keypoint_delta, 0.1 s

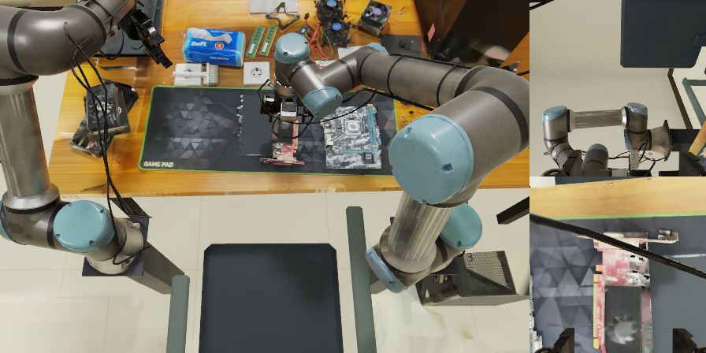R 56 1037 608, 0 100 -1, -100 0 6, 88. L -261 848 692, 66 0 -75, 0 100 0, 87. Camera 1121, -1 92 38, 100 1 0

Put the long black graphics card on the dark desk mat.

R500475500500500502500500501 L500500500500505500500496500
